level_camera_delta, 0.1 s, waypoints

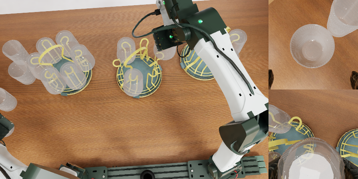R 93 625 405, -17 87 46, 94 -1 35, 67. L -498 758 126, -44 82 37, 64 -1 76, 93. Camera 903, -2 94 34, 100 2 0

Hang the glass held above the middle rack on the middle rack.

R500500500500500501459 L500501500500500499501
